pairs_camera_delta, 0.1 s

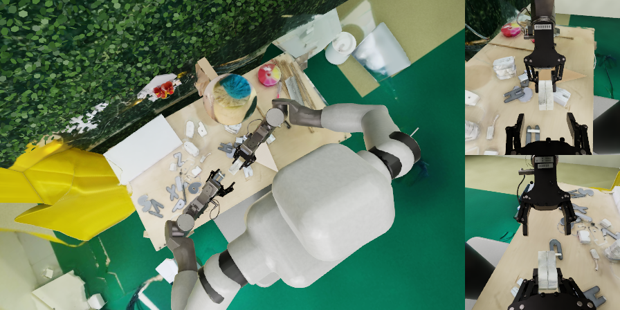R 23 37 1267, -53 71 46, -76 -64 12, 28. L -30 90 1235, 56 -56 61, 76 64 -11, 70. Camera 1341, 0 -18 -98

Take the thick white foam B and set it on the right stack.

R: position x=-2 y=-3 z=-2 rotation rx=+0.1 ry=-0.3 rz=+0.1 grip=-11 | L: position x=-1 y=+0 z=+2 rotation rx=-0.3 ry=+0.0 rz=-0.2
